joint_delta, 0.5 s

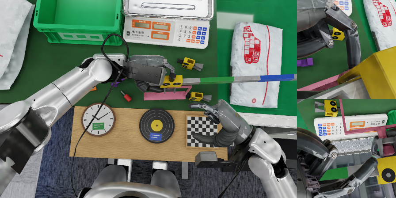R joints -3 -32 21 -117 38 11 -22, 295 -139 269, 14 75 -64, 84 25 48, 73, tips 78 110 125, 71 168 132, 26 100 80, 22 99 84, 8 124 87. L joints -59 -2 -64 -42 6 -31 -21, 393 -66 228, -52 -68 -51, -79 61 -1, 15, tips 38 -137 105, 22 -133 143, -11 -109 87, -17 -112 85, -26 -133 88. Camera 209 -22 908, 20 2 -98, 9 -100 0

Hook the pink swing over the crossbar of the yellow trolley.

R500500500500500500500499t500500500i500501500 L515506499482499510507485t500500500i500500500
